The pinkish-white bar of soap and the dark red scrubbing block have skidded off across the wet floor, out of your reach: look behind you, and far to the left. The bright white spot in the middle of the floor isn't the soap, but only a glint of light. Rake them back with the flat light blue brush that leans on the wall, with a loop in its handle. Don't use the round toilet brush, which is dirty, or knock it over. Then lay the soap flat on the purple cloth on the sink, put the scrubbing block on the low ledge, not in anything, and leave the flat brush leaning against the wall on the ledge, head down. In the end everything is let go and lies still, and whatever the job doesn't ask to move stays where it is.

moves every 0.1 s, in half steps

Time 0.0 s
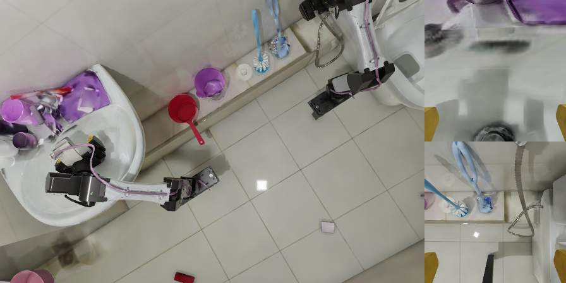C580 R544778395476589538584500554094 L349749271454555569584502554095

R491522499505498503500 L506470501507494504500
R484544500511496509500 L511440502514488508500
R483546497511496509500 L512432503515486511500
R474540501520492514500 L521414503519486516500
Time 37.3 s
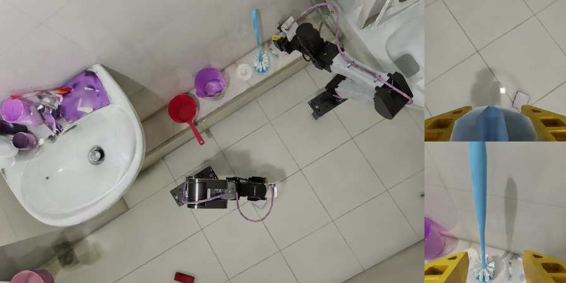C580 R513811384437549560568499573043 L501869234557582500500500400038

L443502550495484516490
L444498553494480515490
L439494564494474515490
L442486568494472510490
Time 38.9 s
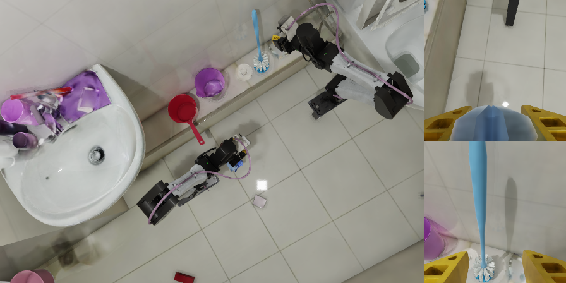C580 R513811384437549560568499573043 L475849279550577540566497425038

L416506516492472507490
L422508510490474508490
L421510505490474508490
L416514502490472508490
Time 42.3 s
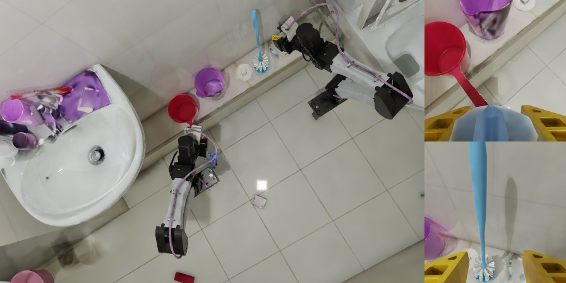C580 R513811384437549560568499573043 L431844288511577562599498486038

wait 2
L475486492497484501490
L449472484497468501490
L428464476496454500490
L422458471498448499490
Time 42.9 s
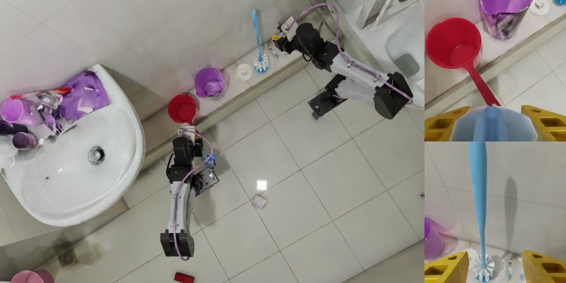C580 R513811384437549560568499573043 L424840287502577564600497500038

L421468461496446500490
L422478455494446499490
L425484449492446498490
L427484450494446499490
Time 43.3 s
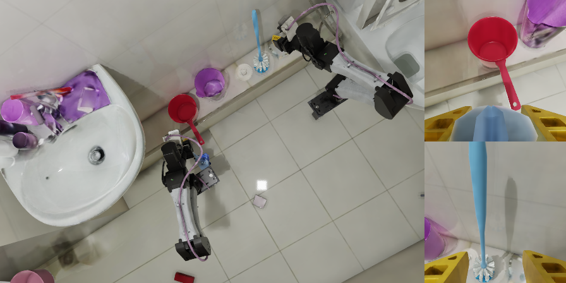C580 R513811384437549560568499573043 L411835282484576563596497528038

L431482452497446501490
L431482452498446503490
L429484451500446504490
L427484450501446505490
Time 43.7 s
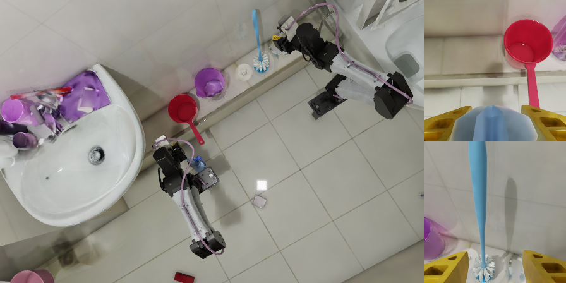C580 R513811384437549560568499573043 L400833275467576556584497554038

L428484449502446508490
L431484448502448508490
L431484444502448508490
L430486441501446510490
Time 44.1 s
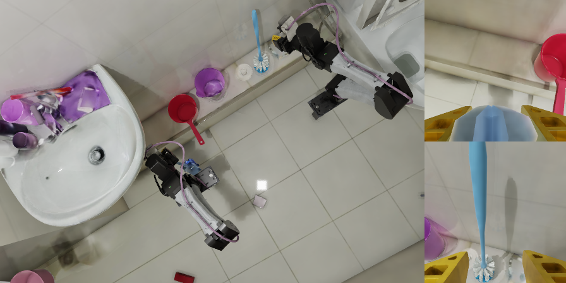C580 R513811384437549560568499573043 L389833266450575544565499576038

L431486439501448510490
L432486437502448513490
L434490431500448512490
L438496427498448511490
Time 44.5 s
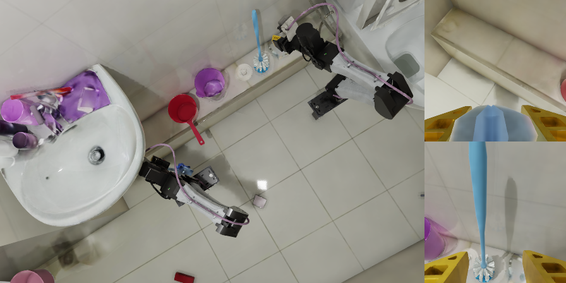C580 R513811384437549560568499573043 L380831255437572528541500591038

L444502421496450507490
L452508416495450504490
L468508440495466504490
L474510441495468501490
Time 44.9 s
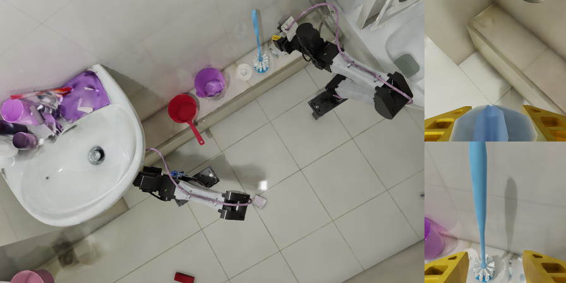C580 R513811384437549560568499573043 L373832244432572511517502599038

L475512432495464501490
L478512439496468500490
L484514433497466498490
L485512426497464498490
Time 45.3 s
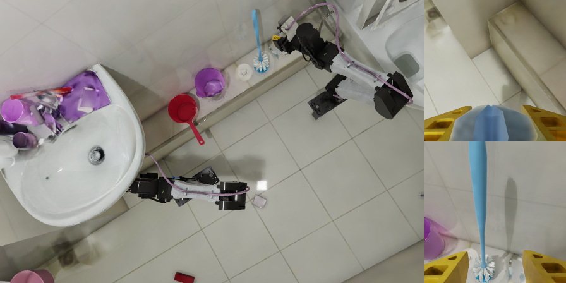C580 R513811384437549560568499573043 L370833235432573499502502600038

L487512435497470498490
L490514434498470496490
L490512429499468497490
L492508435501470498490
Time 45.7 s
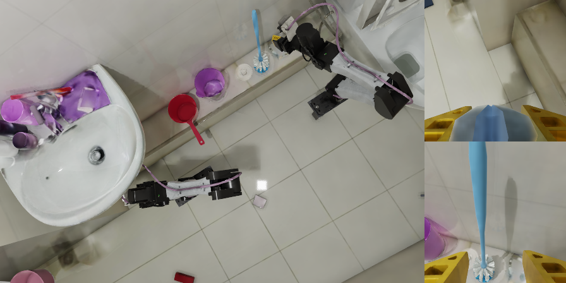C580 R513811384437549560568499573043 L370836222438577484479503598038

L492506430501470498490
L490500427500470500490
L489496428499472502490
L482488424497472505490
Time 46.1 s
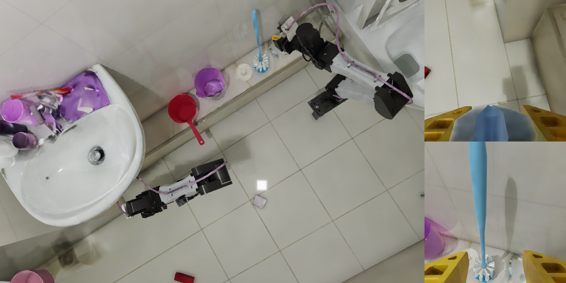C580 R513811384437549560568499573043 L371840211446580476462503592038

L480486419498472508490
L480484412498470508490
L480482407495470509490
L478482406494474510490
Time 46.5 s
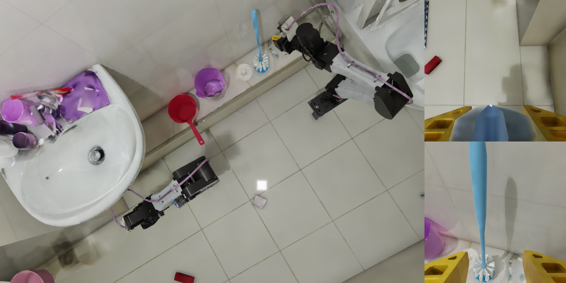C580 R513811384437549560568499573043 L370841198451581467446502584038

L480484403494474510490
L482484427494480510490
L482484427492482509490
L486486420492482509490
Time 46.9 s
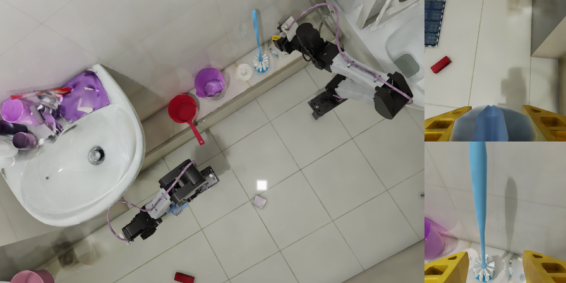C580 R513811384437549560568499573043 L369841186454580461437501577038

L489490403492476509490
L489488424490482508490
L486488425490484508490
L488488417489484510490
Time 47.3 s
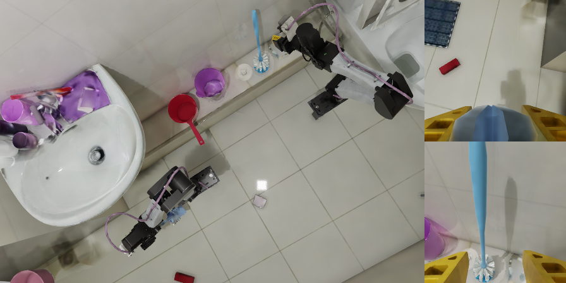C580 R513811384437549560568499573043 L369842174457578455429501570038

L494494399489480510490
L495492418490484508490
L494492420488486509490
L493494417488486509490
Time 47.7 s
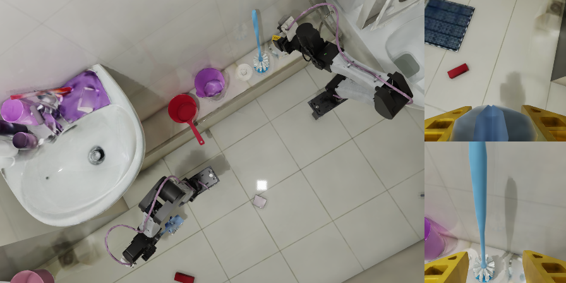C580 R513811384437549560568499573043 L369844162459576449422501563038

L496500403488482509490
L497498417489486507490
L499498418488486509490
L502500413488486509490
